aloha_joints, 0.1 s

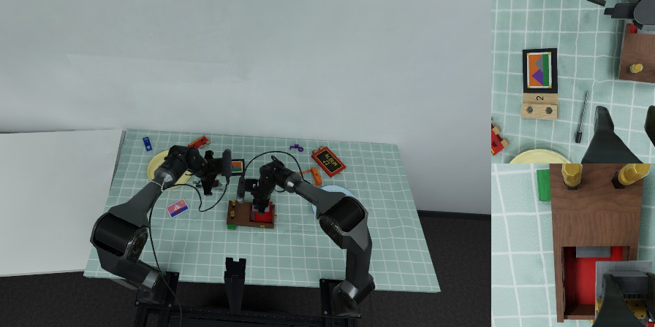R joints 41 114 -81 8 57 -54, 285 -13 75, -2 15 -99, 100 -4 -2, 26. L joints -20 88 -68 -17 55 73, 315 125 183, 22 -33 -92, -97 -7 -21, 36. Camera -141 30 1025, 53 1 -85, 6 -100 3
[-0.348, 1.533, -1.190, -0.291, 0.967, 1.271, 0.36, 0.716, 1.985, -1.421, 0.136, 0.991, -0.949, 0.26]

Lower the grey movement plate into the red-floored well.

[-0.348, 1.533, -1.190, -0.291, 0.967, 1.271, 0.35, 0.744, 1.940, -1.342, 0.102, 0.960, -0.925, 0.14]
